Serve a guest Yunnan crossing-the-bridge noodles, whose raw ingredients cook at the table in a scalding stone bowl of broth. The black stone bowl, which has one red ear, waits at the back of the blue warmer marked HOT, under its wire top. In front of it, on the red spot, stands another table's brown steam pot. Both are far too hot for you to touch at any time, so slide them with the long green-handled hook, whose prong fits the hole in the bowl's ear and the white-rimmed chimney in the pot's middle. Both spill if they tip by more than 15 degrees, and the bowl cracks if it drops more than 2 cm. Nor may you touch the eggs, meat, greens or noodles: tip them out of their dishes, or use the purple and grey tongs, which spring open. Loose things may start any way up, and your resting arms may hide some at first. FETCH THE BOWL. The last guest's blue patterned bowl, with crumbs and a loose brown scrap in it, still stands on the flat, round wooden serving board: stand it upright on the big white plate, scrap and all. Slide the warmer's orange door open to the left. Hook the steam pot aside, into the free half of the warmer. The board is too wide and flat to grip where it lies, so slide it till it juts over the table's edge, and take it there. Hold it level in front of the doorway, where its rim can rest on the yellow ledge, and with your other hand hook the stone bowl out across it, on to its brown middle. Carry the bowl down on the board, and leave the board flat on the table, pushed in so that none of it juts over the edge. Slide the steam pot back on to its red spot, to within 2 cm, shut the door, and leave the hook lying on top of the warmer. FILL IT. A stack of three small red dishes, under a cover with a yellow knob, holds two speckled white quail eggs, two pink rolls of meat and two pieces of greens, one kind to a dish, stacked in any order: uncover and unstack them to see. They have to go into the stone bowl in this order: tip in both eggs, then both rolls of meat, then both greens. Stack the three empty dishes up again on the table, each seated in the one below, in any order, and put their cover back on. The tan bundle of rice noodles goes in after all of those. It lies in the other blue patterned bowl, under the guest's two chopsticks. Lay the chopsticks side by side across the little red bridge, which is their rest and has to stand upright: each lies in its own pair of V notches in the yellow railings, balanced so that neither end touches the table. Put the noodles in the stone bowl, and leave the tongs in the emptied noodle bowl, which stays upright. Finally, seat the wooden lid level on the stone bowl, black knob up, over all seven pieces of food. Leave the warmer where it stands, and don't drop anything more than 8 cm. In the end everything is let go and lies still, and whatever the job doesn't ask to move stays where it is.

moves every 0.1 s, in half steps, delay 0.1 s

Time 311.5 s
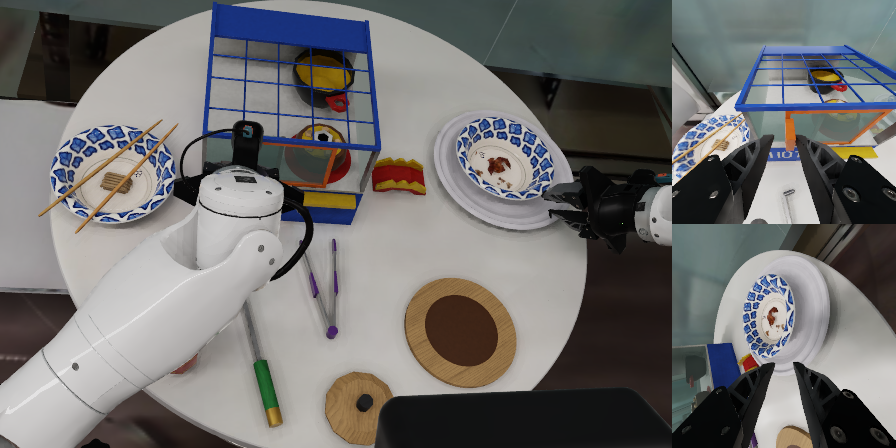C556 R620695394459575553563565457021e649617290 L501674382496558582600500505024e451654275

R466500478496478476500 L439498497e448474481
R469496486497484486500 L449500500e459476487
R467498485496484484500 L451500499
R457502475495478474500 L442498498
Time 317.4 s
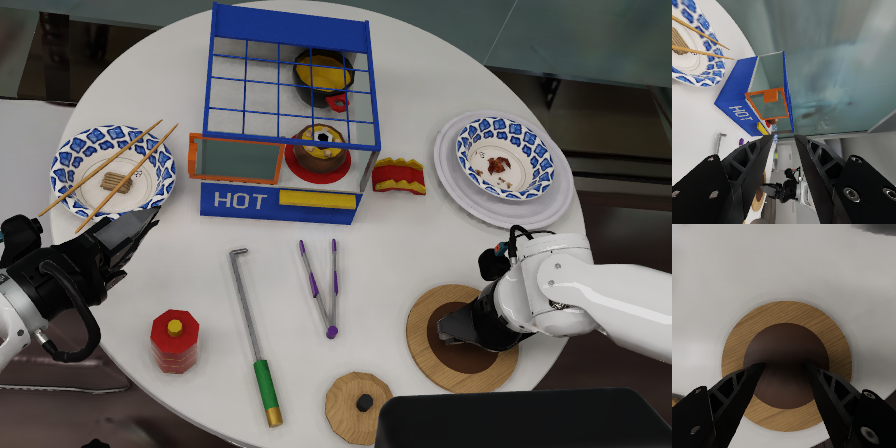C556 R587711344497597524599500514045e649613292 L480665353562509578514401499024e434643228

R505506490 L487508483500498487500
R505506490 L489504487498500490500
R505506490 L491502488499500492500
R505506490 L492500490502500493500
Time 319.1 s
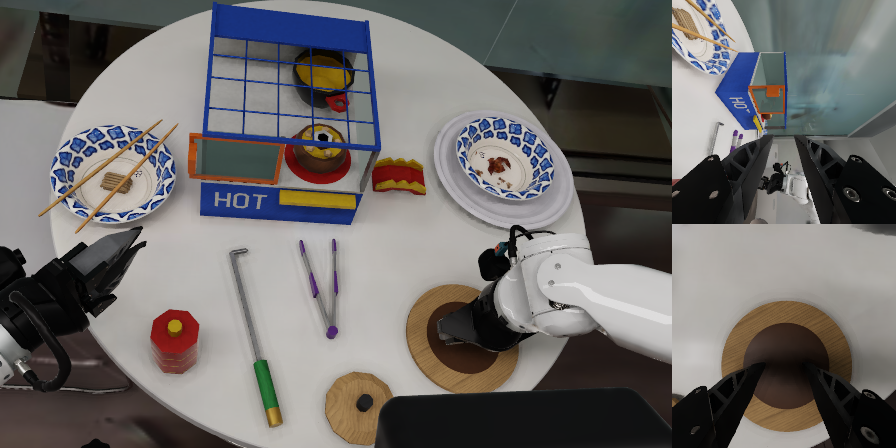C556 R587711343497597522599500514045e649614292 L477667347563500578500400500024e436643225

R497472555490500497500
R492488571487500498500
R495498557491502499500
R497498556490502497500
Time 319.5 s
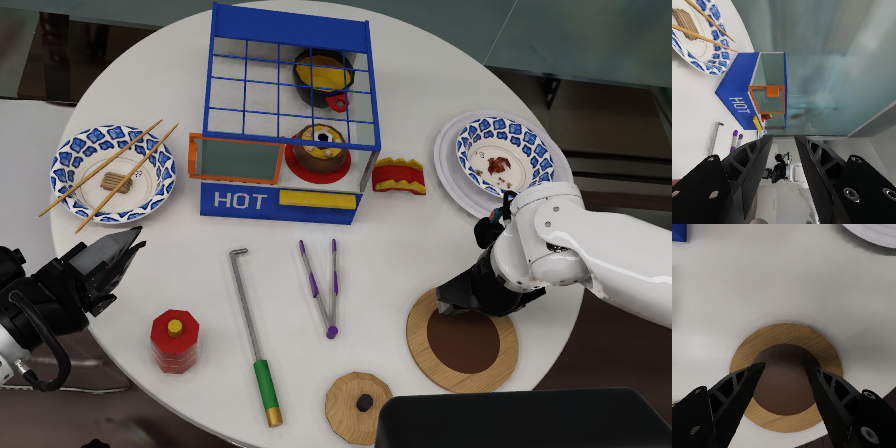C556 R586707352497599514599501514045e644615299 L477667347563500578500400500024e436643224

R496500563486500497500
R495498557490502497500
R497514539493502498500
R498528535493500498500
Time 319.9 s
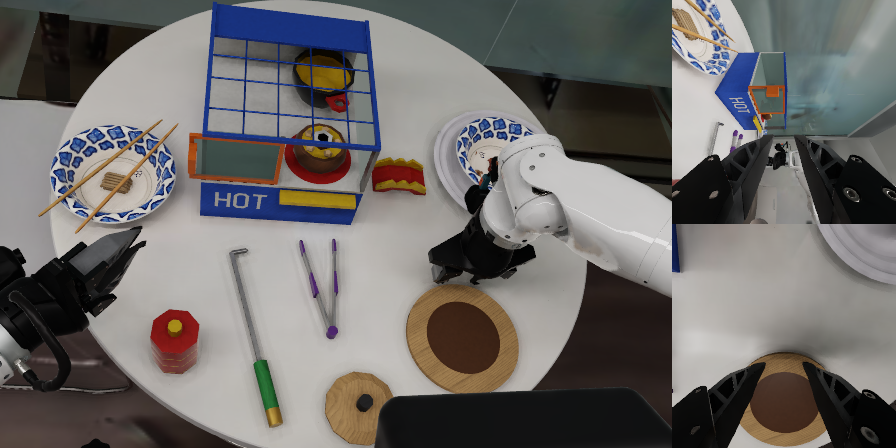C556 R585707363499600506599500513045e637618308 L477667347563500578500400500024e436643225

R499528522e475500526
R502522506e488492515
R507510491
R506504481
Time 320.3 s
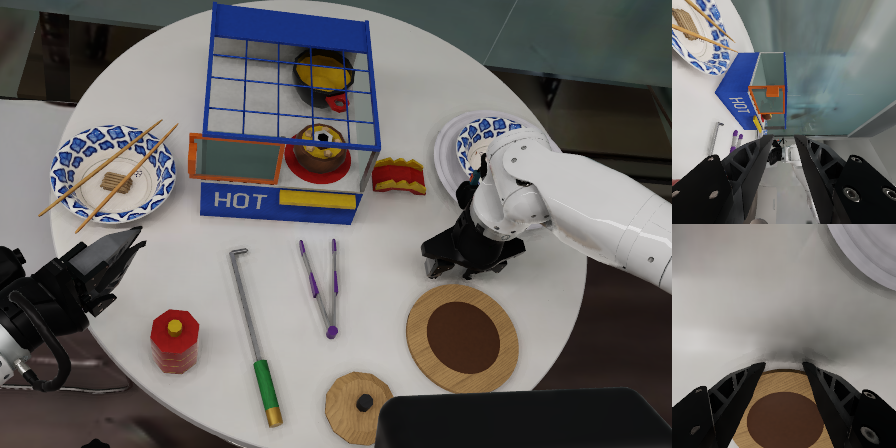C556 R584712366499600503599500513045e633618312 L477667347563500578500400500024e436643225

R507500472
R508502465
R507502461
R507500461e519482487
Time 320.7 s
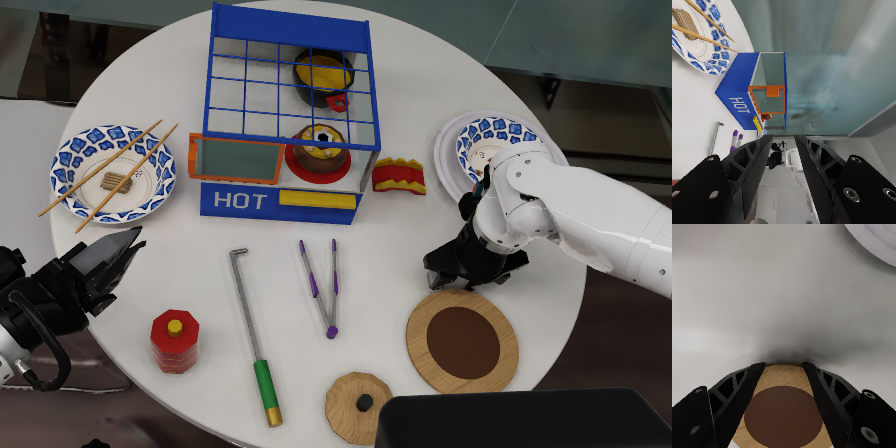C556 R585712361499600504599500513045e636617309 L477667347563500578500400500024e436643225

R507500461e519482487
R509502461
R508504459
R508504459
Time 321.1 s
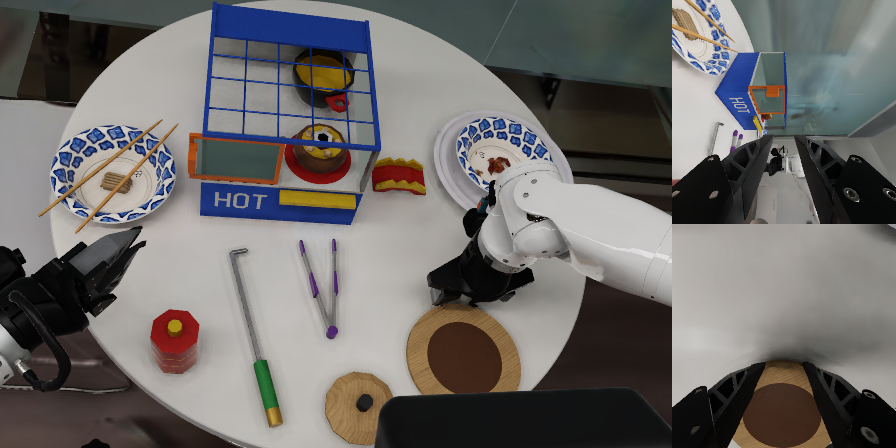C556 R585712354499600504599500513045e639615306 L477667347563500578500400500024e436643225

R509504461
R510504464
R510506469
R507506478
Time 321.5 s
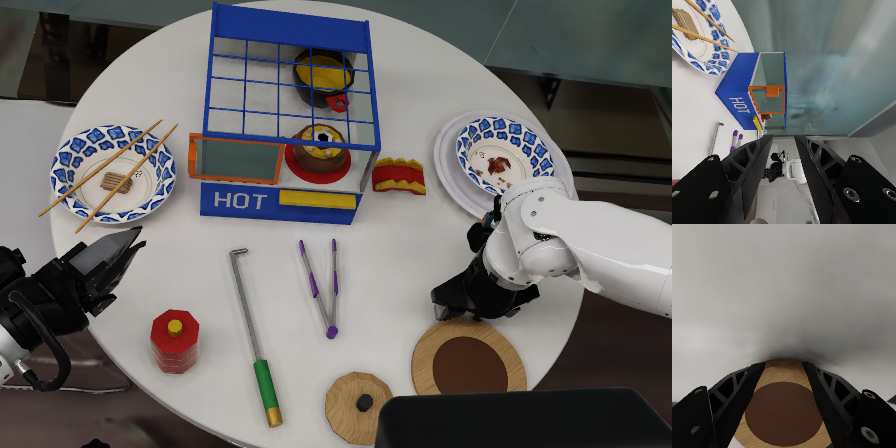C556 R586711349499600505599500513045e642614303 L477667347563500578500400500024e436643225

R506506481
R507506478
R506506476
R506506476
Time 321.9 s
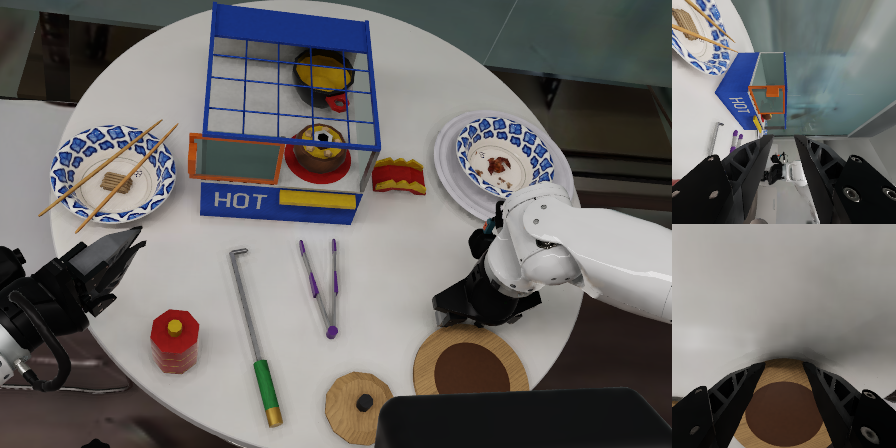C556 R586711346499600505599500513045e643613302 L477667347563500578500400500024e436643225

R506506476
R507506478
R507506485
R507506489
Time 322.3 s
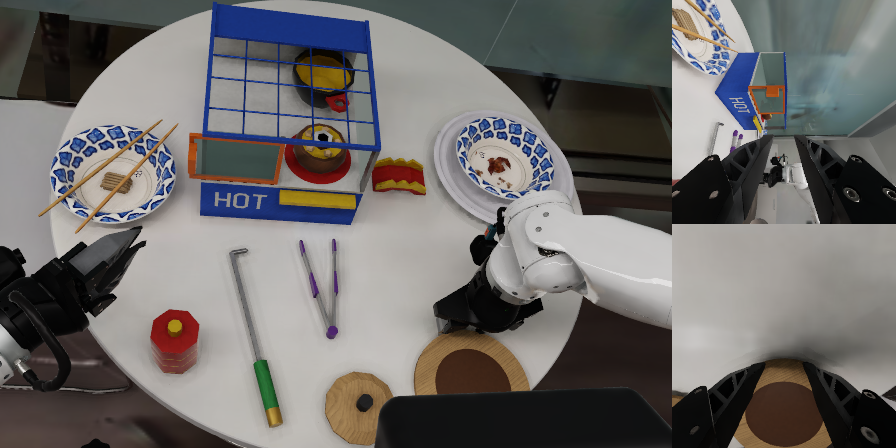C556 R587711344499600505599500513045e644613301 L477667347563500578500400500024e436643225

R507506489
R507506489
R507506489
R507506489
R507506489
R505506492
R505480496497500499495
R505456502497500499495
R474454505506498500500
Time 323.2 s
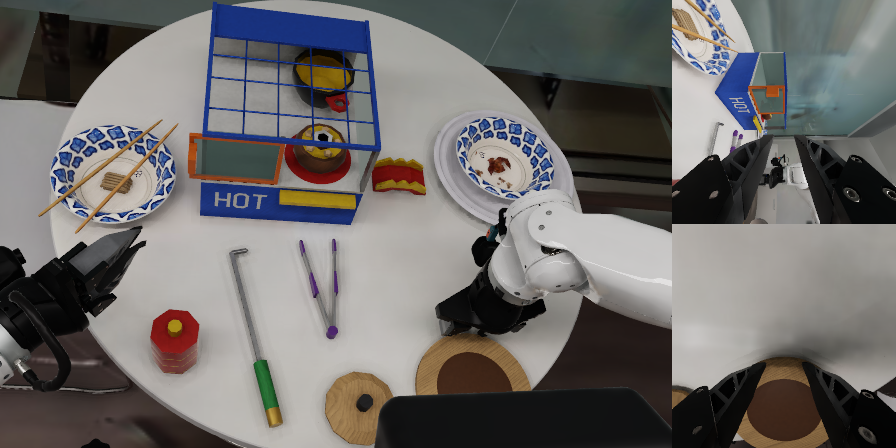C556 R587709343500600503599500513042e644612300 L477667347563500578500400500024e436643225

R444468497513496502500
R436478487512492504500
R437484485512492504500
R433490480514492503500
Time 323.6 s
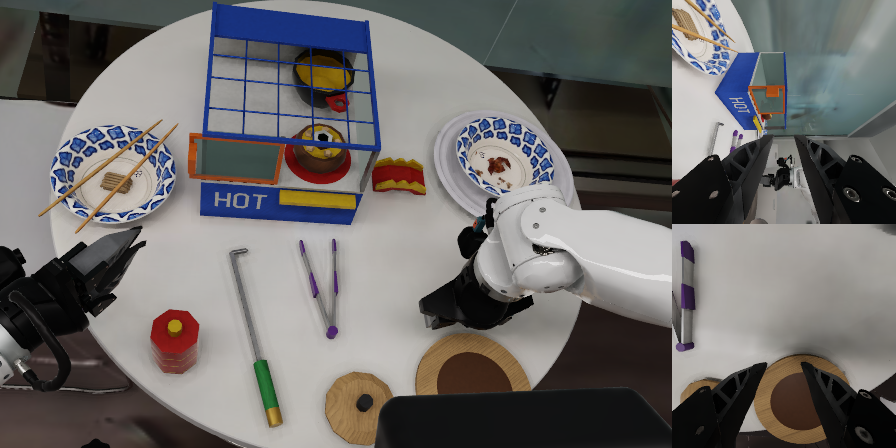C556 R577703343498599511599500515041e644612302 L477667347563500578500400500024e436643225

R431494474514490503500
R435496473511492502500
R432498472510494503500
R432498472510494503500
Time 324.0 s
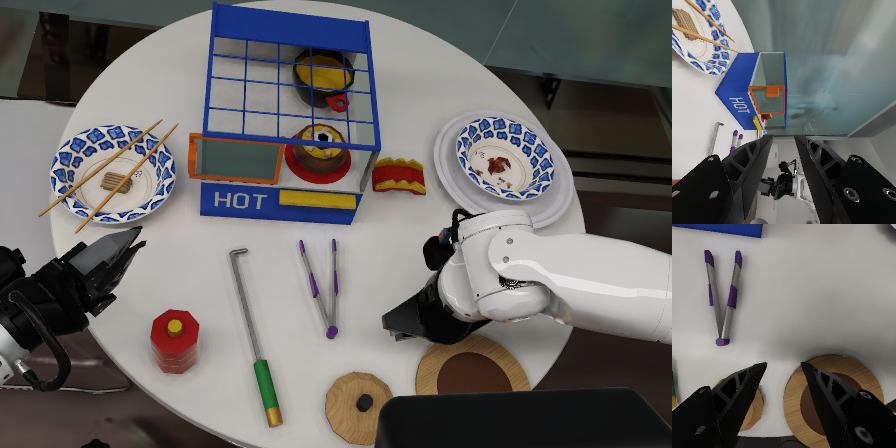C556 R564701339495598521598501519041e640615306 L477667347563500578500400500024e436643225

R434500471509492501500
R432500472509492501500
R432500472510494503500
R432500472510494503500
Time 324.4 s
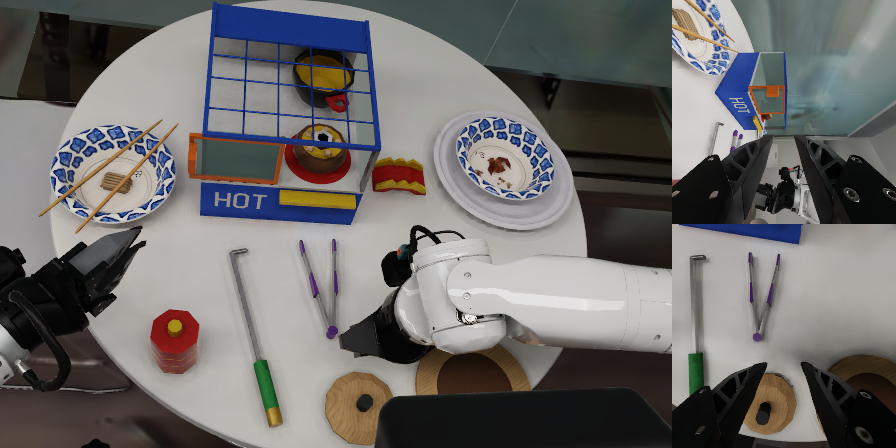C556 R550701334493596528597500523041e632620312 L477667347563500578500400500024e436643225

R430500472510492503500
R432500476510492503500
R432502478511494502500e437510536
R433506480511494502500e431504538
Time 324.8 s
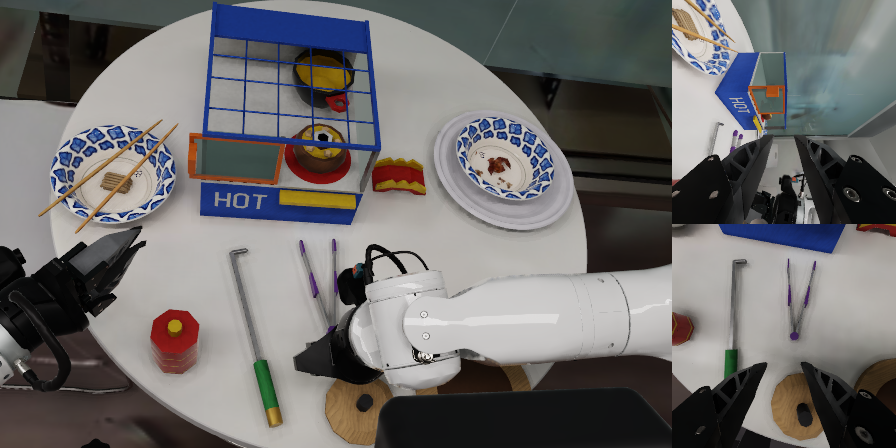C556 R536701329490593535596501527041e621625318 L477667347563500578500400500024e436643225

R439504484511492500500
R462504490506496500500
R469504496505498502500
R470508500504498501500e464490518
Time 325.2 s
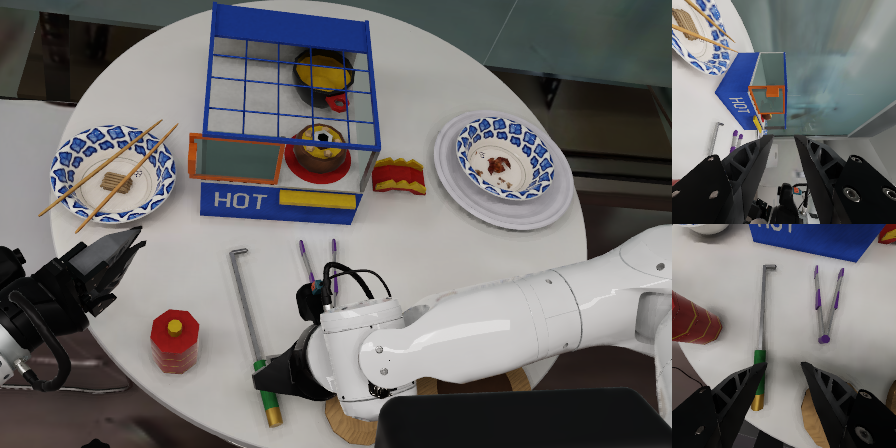C556 R525702327487591540595500530041e610627323 L477667347563500578500400500024e436643225

R471508498504498501500e461484521
R475504503
R481504501503496501500
R483502500
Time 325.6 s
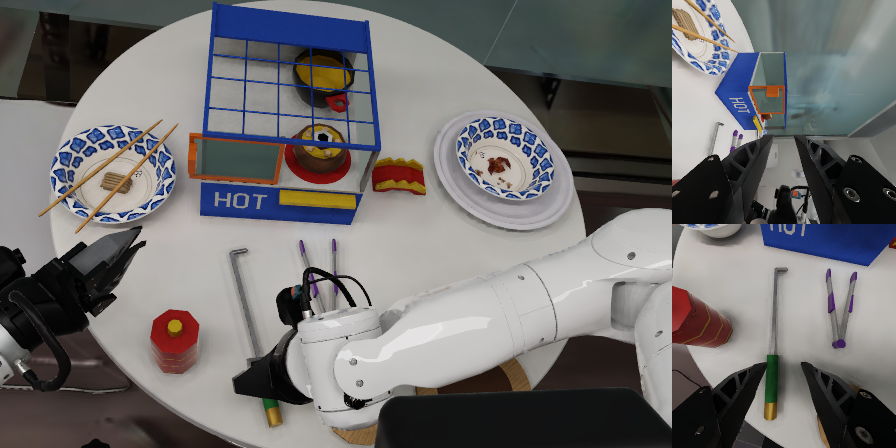C556 R519703327486590542595500531041e603625326 L477667347563500578500400500024e436643225

R487502498502498499500e475482513
R489502500504500499500e472476517
R491502503
R489504500503498501500
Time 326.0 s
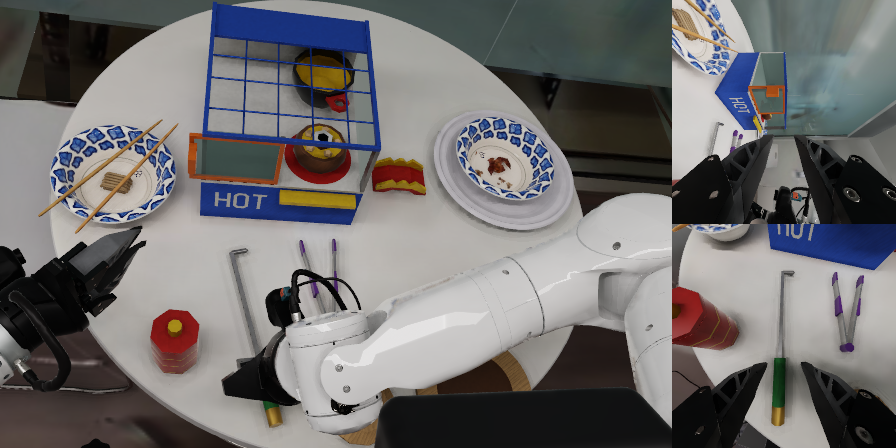C556 R516703327485589544595500532041e599623328 L477667347563500578500400500024e436643225

R491502499
R495502498e488484507
Re490484508
hold
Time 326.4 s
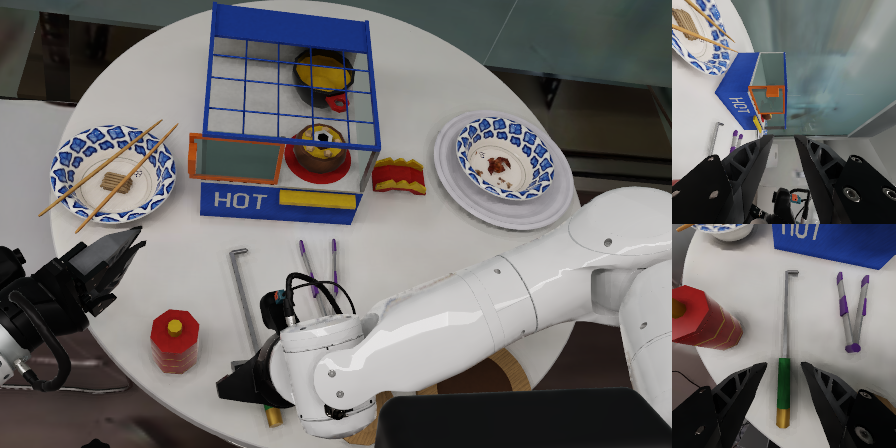C556 R515704326484588544595500532041e597622329 L477667347563500578500400500024e436643225

hold
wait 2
R501510497500502500500
R501518496500504500500
R501522496
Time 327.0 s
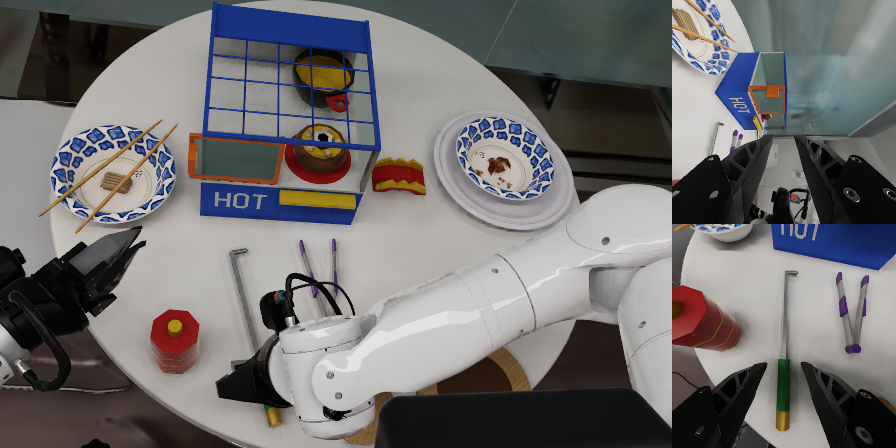C556 R515705326485588545595500532041e596622329 L477667347563500578500400500024e436643225

R499520498e485492505
R500518500e484486508
R501510502
R503510501
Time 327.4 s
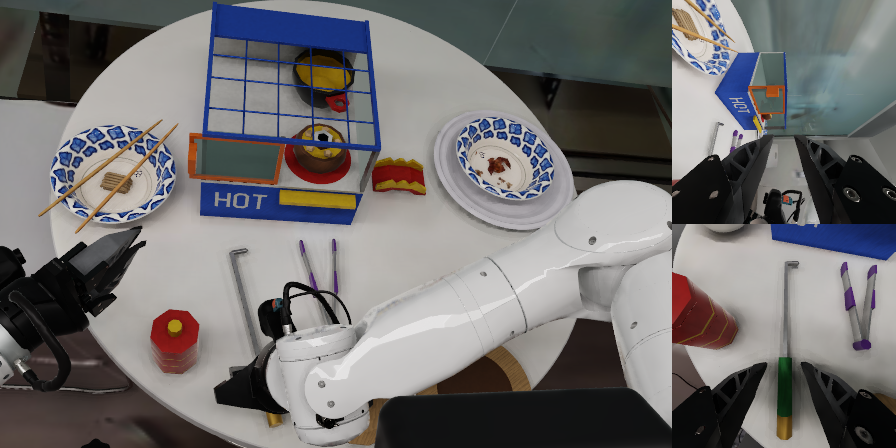C556 R515709326485588545595500531041e594621330 L477667347563500578500400500024e436643225

R500510500
R499512498
R499512498e487492505
R502512499e487488505
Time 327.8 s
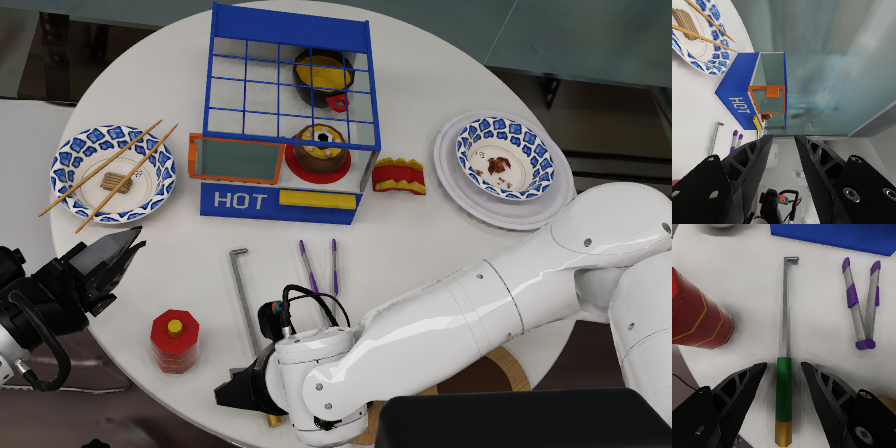C556 R515711326485588545595500531041e593622329 L477667347563500578500400500024e436643225

R501504502
hold
hold
hold
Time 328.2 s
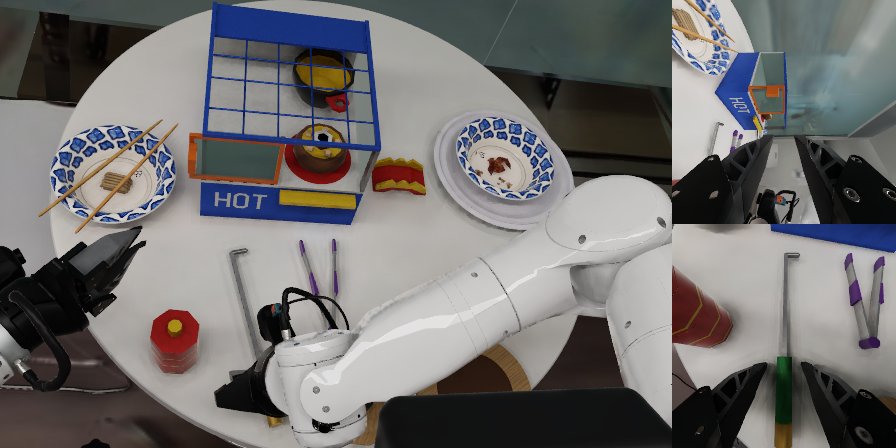C556 R515712326485588545595500531041e592620330 L477667347563500578500400500024e436643225

hold
R500500500500500500460
R500500500500500500460
R500500500500500500475
R500500500500500500483
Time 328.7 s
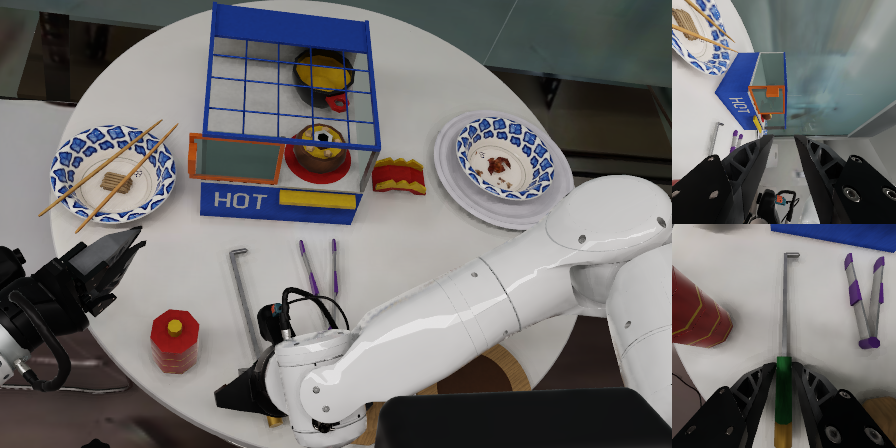C556 R515712326485588545595500531018e592620330 L477667347563500578500400500024e436643225

R500500500500500500483
R500500500500500500483
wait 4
R500476500 L500500500500500500516
R500450500 L500500500500500500516
R499448503497502516490 L500500500500500500509
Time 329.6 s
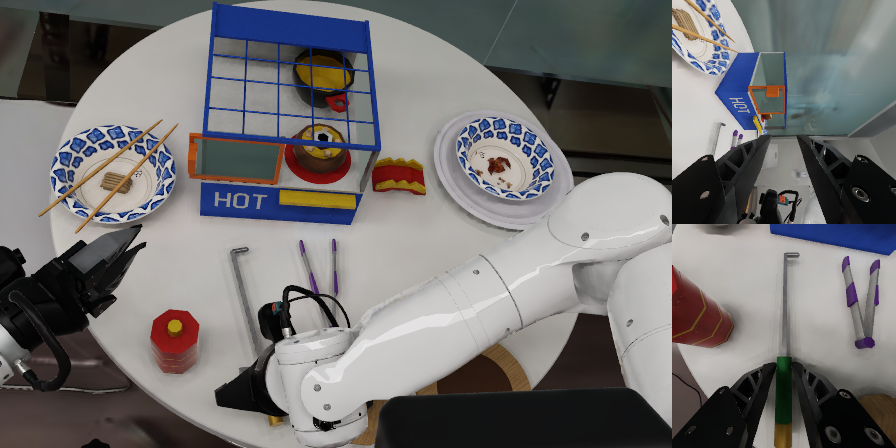C556 R515709326486588545595500531018e593619330 L477667347563500578500400500034e436643225

R501460502494504530490
R507466502493506532490e582484485
R505466502493506534490
R508470504493504534490
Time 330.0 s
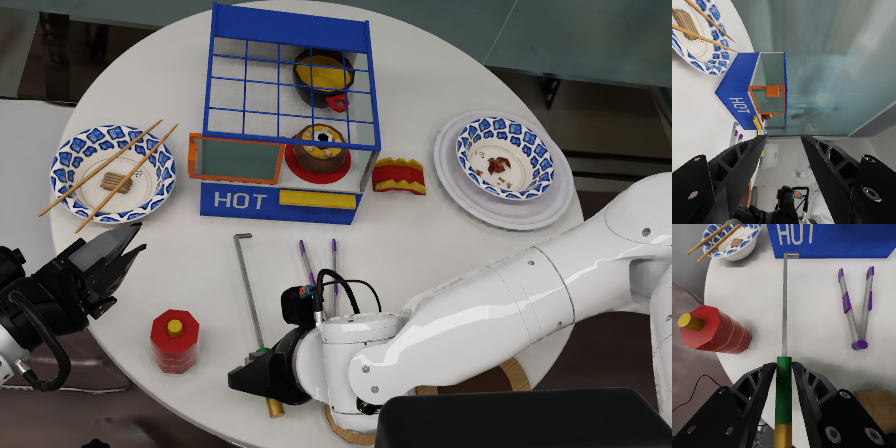C556 R514700326469585542594521528018e606616328 L477667347563500578500400500039e435643225

R509472501491506533490 Le490490502
R509470501491506533490 Le490490502
R508466504493506534490
R513464506493506532490
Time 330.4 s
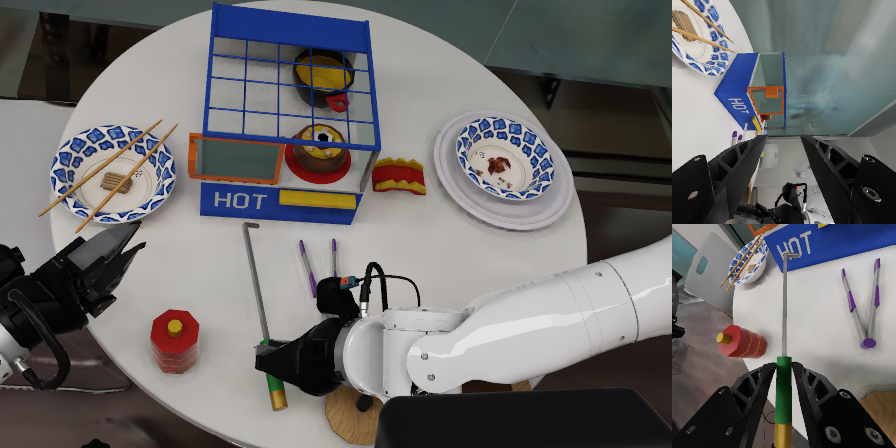C556 R515694327449577538586545523018e622615321 L476666347563500578501400500039e434642225

R515462505491506533490
R516464509492506535490
R516468509493506534490
R516474509493506528490 L524504483501500496500
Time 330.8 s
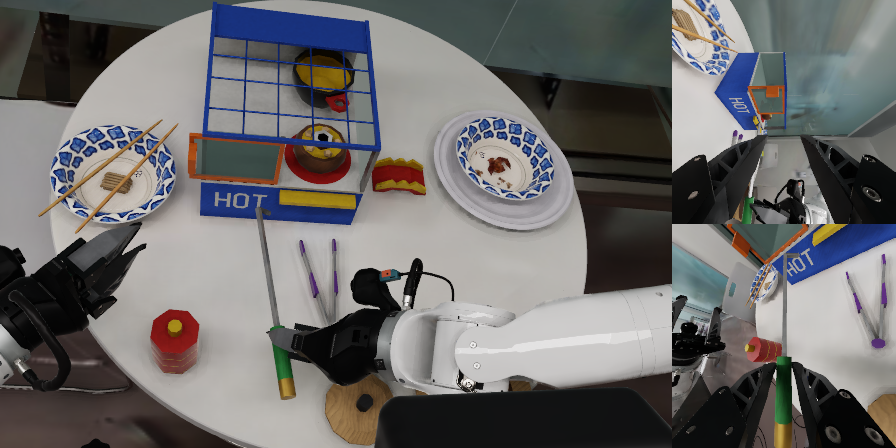C556 R517686328432564536572567517018e635613311 L477667347563500578500400500039e435642224

R514476510494504524490 L549508465501500491500
R512478510495504521490 L560512459500500489500
R512484509495504521490 L558510460500500489500
R508484505496504523490 L560508459500500489500
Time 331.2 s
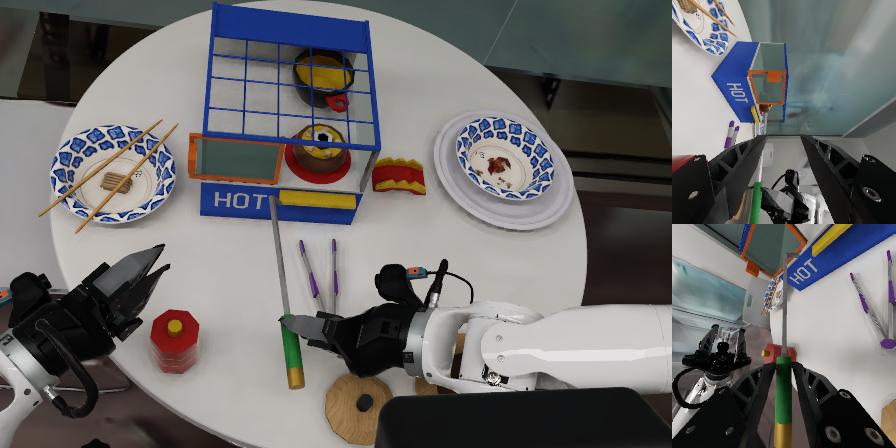C556 R519681330422552536559580512018e641613304 L485668341562496578495400499039e438643220

R509488507496504523490 L556508460501500491500
R509486507496504523490 L556508460501502491500
R512486509493504522490 L560510459501502491500
R509486507495504521490 L556510462501500491500
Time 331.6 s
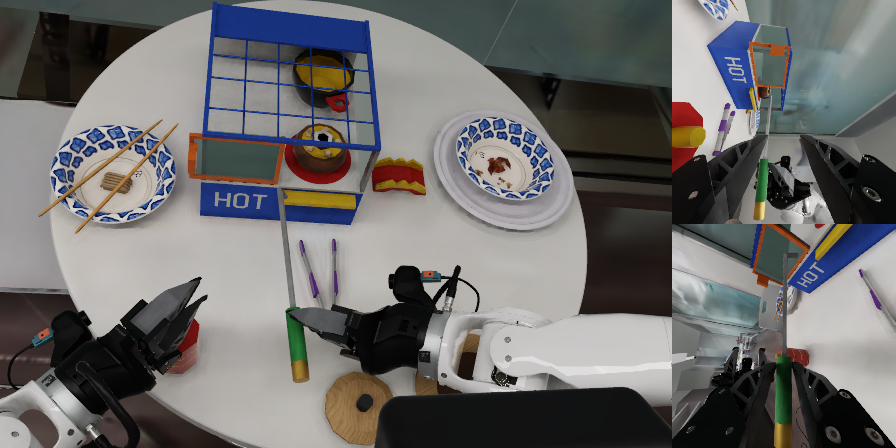C556 R520677331415539536544589508018e644614301 L497670333562492578488401499039e444644214

R509486507495504521490 L556508460500500489500
R508486505493504522490 L556508460500500489500
R509486507495504521490 L553510464501500491500
R508492504498502511490 L534506477
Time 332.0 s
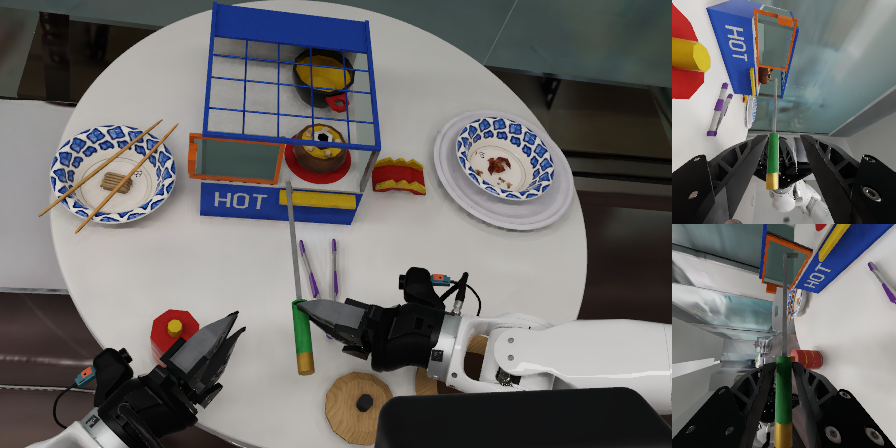C556 R521674332411526537529596504018e645615299 L508672325561487578481402498039e449645209

R505500502 L527504481501500496500
L525504482501500496500
L527506481500502494500
L520504486
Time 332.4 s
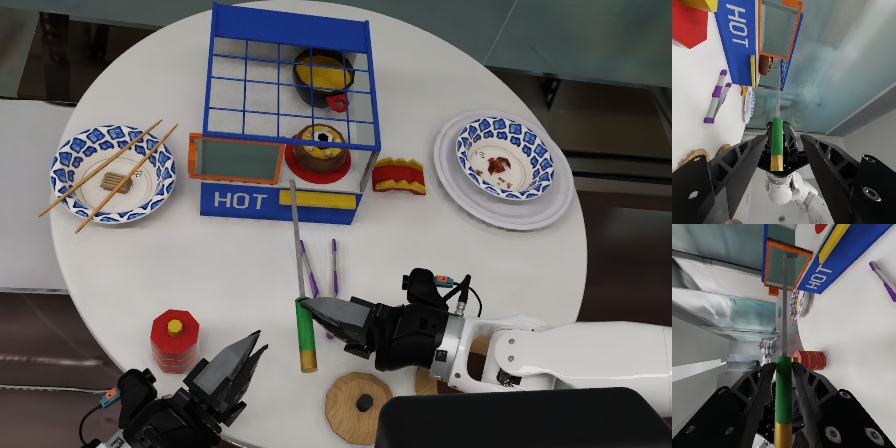C556 R522673332410524537526596503018e645615298 L514673321561484578478403497039e452646207

L517504489
L514502491501500497500
L512500491
L512504493
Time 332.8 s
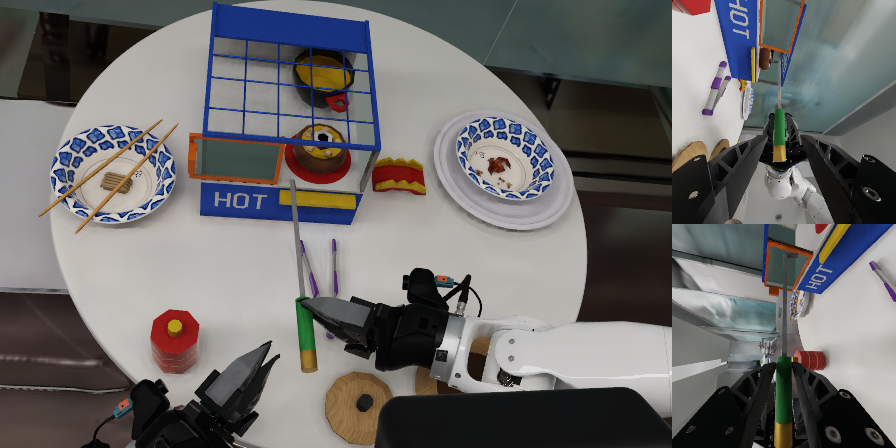C556 R522673332410523537526596503018e645615298 L517674319561482577476403497039e454646207

L512502493499500498500
L510502492
L508502493
L505502496
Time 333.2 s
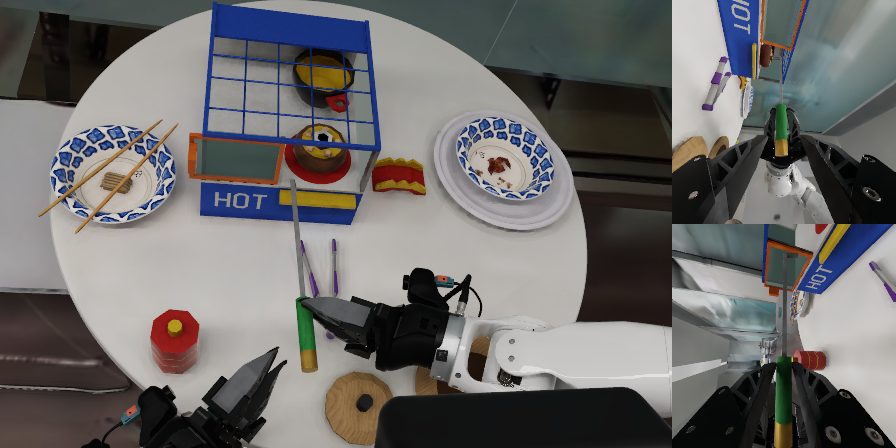C556 R522673332410523537526596503018e645615298 L519674317561482578475403497039e455647206

hold
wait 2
L510498511499498498500
L522496520
L522494524
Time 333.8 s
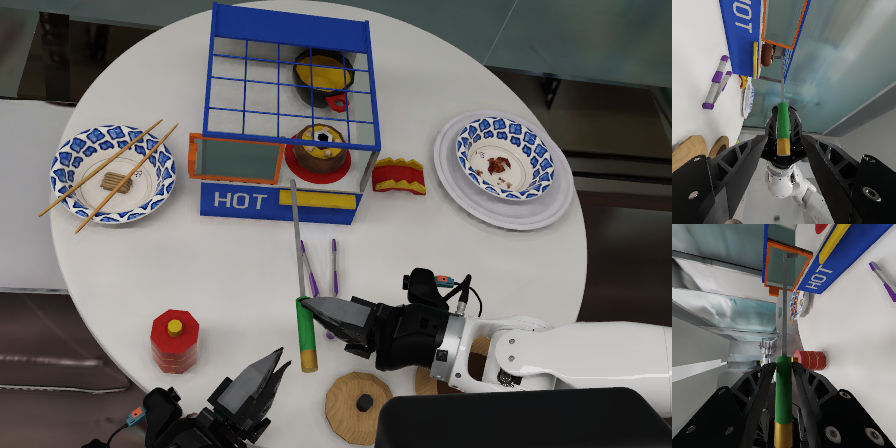C556 R522673332410523537526596503018e645615298 L521674318560482578474403498039e456647206

L517492524
L514494520
L507494512
L503496509
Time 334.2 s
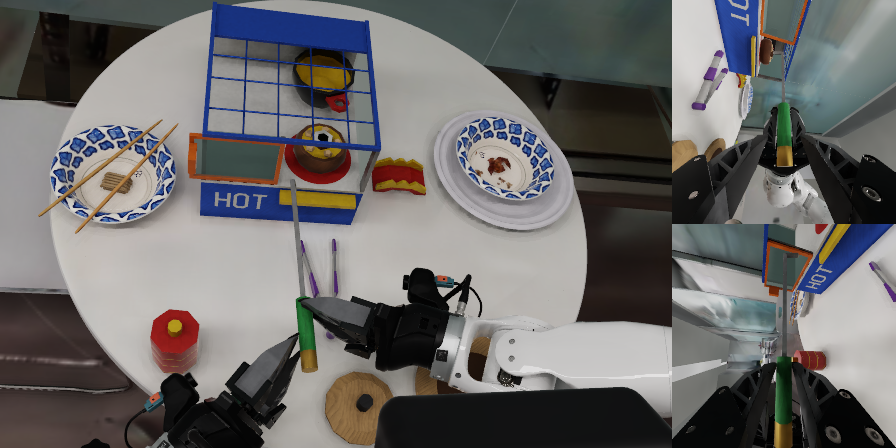C556 R522673332410523537526596503018e645615298 L524673322560482578474403498039e459650208

L507496512
L509494514
L509496514
L507496514
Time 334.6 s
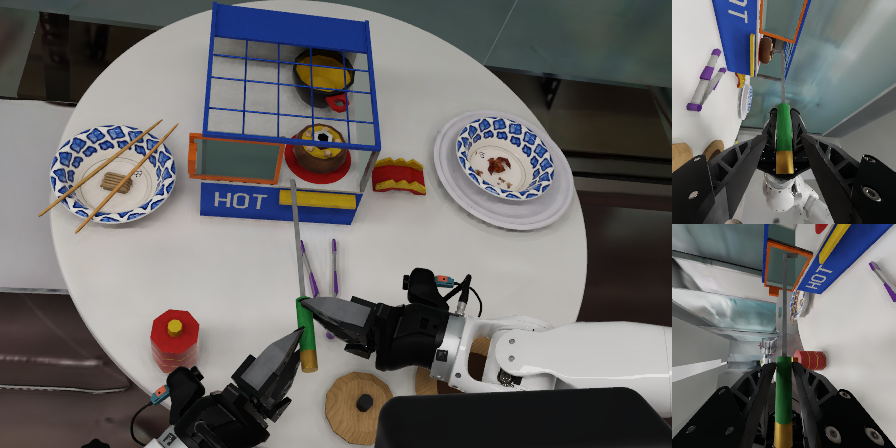C556 R522673332410523537526596503018e645615298 L526673324560482578474403498039e460652209

L503496509
L501498504
hold
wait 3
L503498508500500500460
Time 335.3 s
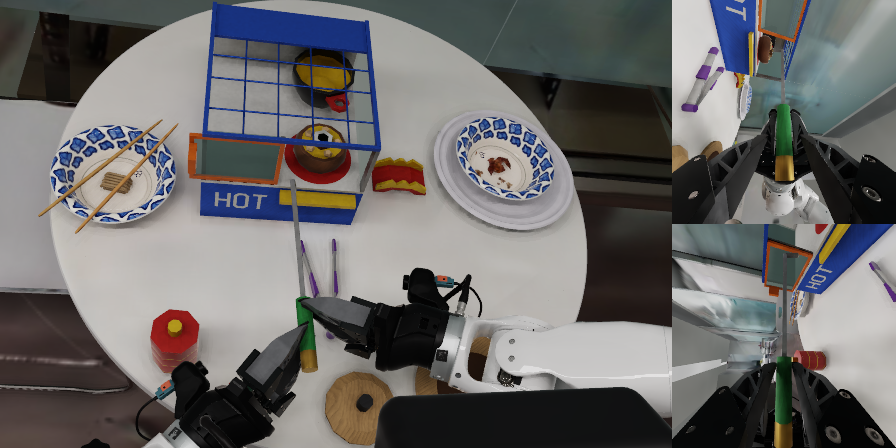C556 R522673332410523537526596503018e645615298 L526672325560482578474403497039e460653210

L506496511500500500460
L505496507500500500475
L503498503500500500483
L501498502500500500483
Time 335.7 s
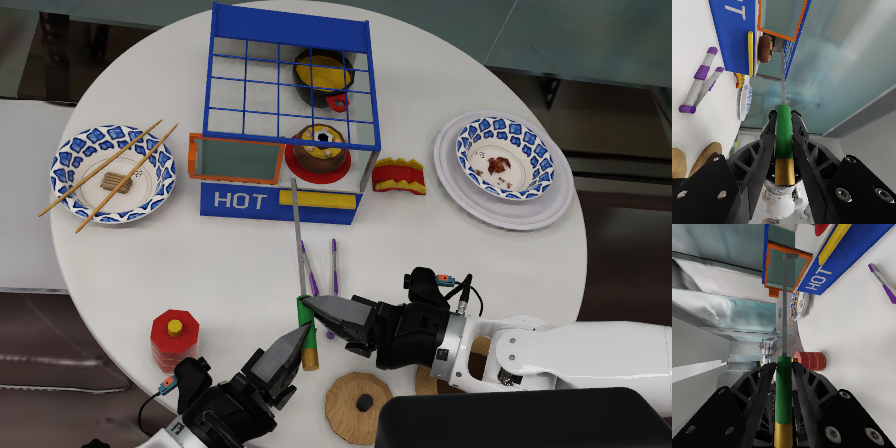C556 R522673333410523538526596503018e645615298 L527672326560482578474403498018e461653211

L501498502500500500483
R497498497
R497498497
R499500496
R499500496
R497498497
R497498497
R499500496
R499500496
R499500496
R497500497
R497500497500500500519
R499500496500500500519
R499500496500500500515
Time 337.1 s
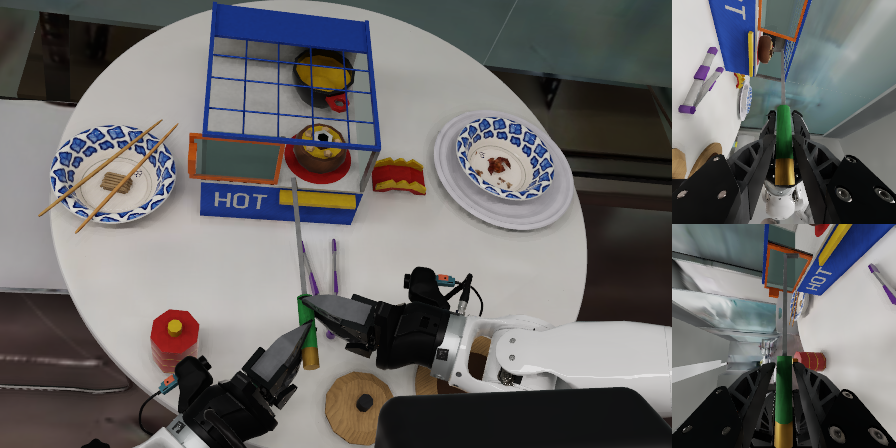C556 R522673333410523538526596503027e645615298 L527672327560482578474403498018e461653211

hold
hold
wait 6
R517496494
R535490485
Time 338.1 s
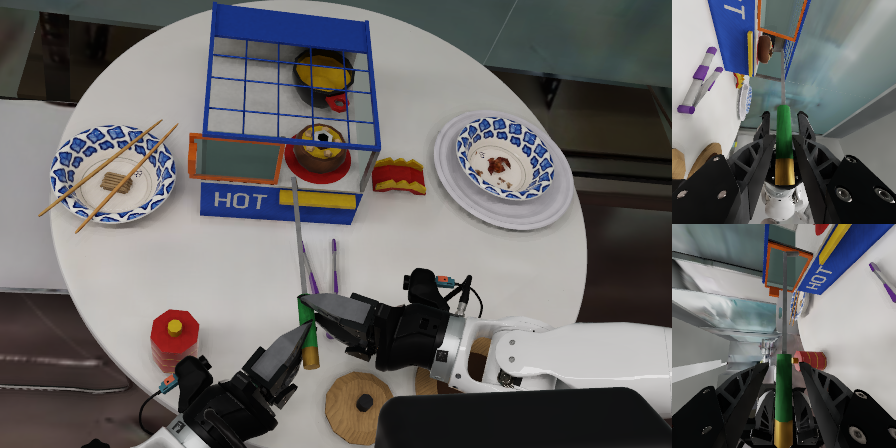C556 R523673332410523538526596503036e646615297 L527672327560482578474403498018e461653211

R545488484
R545488484
R546506475501506508500
R547522466501512515500
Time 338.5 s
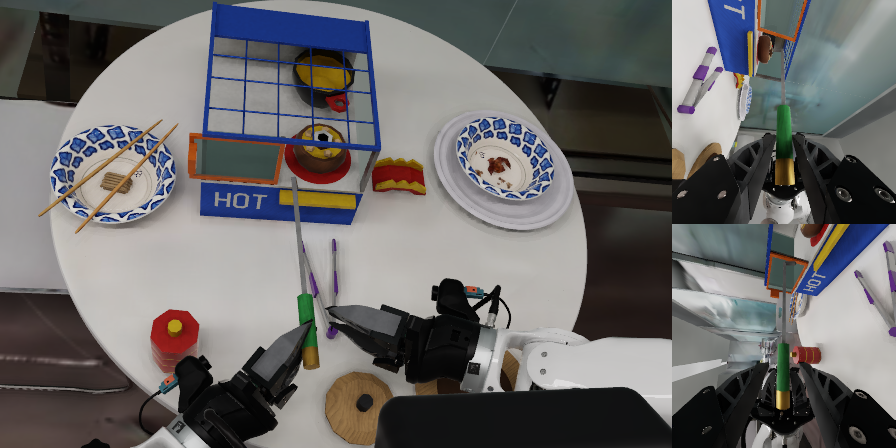C556 R531671328410522538525597503036e650611290 L527672327560482578474403498018e461653211

R551540458498514513500
R533526475500508506500
R533528473500508506500 L523496494499502509490
R544526469503514514500 L546492487499502520490
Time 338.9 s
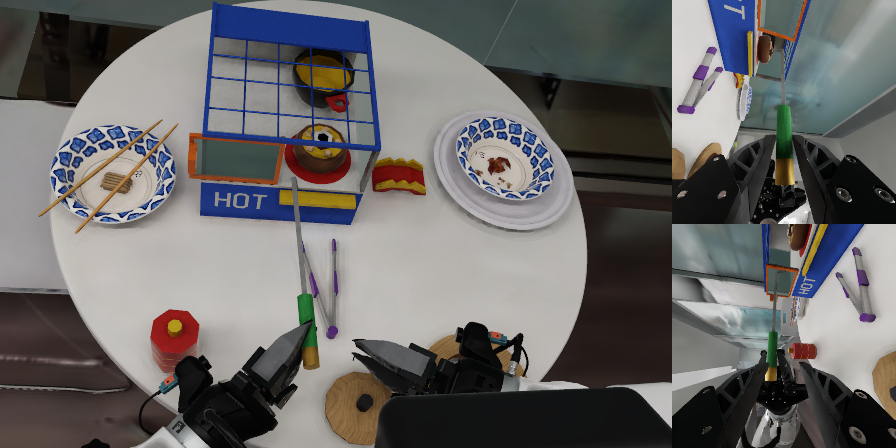C556 R539676321412513545516599503036e651613287 L528672327560483578476403498018e461653211

R550542456499514515500 L558488483499504522490
R529526474499508509500 L534490490500502511490
R531526474499510509500 L520490508500502513490
R544526469502516518500 L518496521498502524490
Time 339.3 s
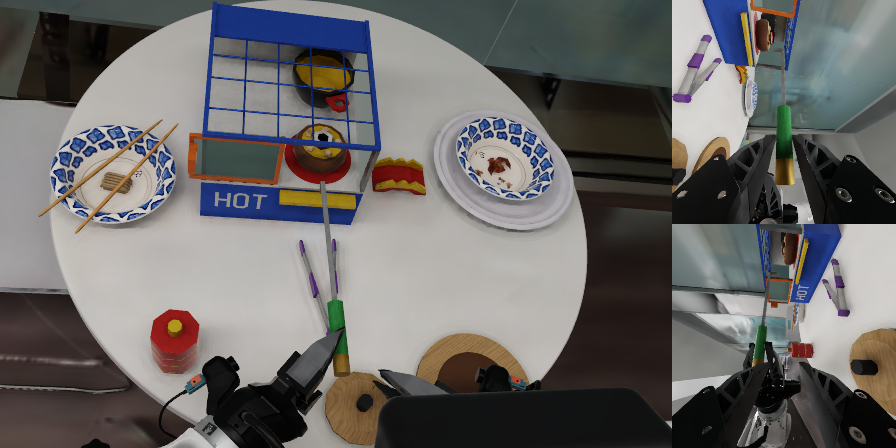C556 R547681315415505553507600503036e650617286 L536671325563492577488401499018e462652209

R547538459500514517500 L519486527500502523490
R546536462499514509500 L514488531502498510490
R550536462499514504500 L509492537501494502490
R552534462498514505500 L508500540501494502490
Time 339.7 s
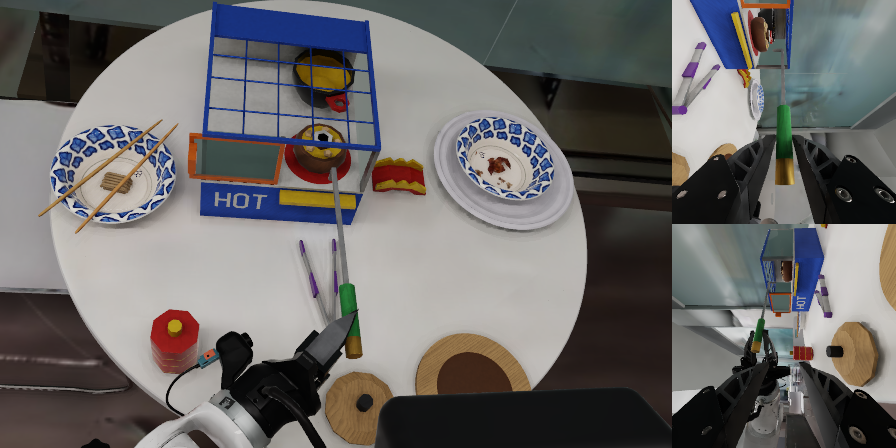C556 R557687308422496562497600503036e648625285 L539669330563500578499400500018e463655212

R530522478499508503500 L505500526
R533520479499510503500e500518470 L507500525500494500490
R549522476500518506500e498526460 L512502534500490500490
R560532467498522507500 L516500539500490500490
